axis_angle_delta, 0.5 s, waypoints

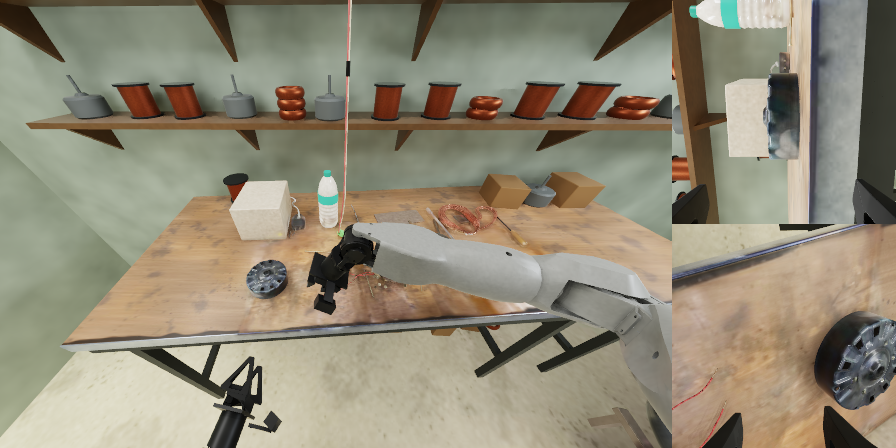R 471 117 152, 7 48 -88, 11 87 48, 39. L 315 274 26, 98 -17 -1, -1 1 -100, 71. Base. Camera 155 62 638, 77 0 -64, 0 -100 0

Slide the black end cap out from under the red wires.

right position: 0.0 0.0 0.0; gripper: 3.9
left position: 0.0 0.0 0.0; rotation: 0.92 -0.10 -0.39 0.1; gripper: 7.0
base: 0.0 2.5 0.0
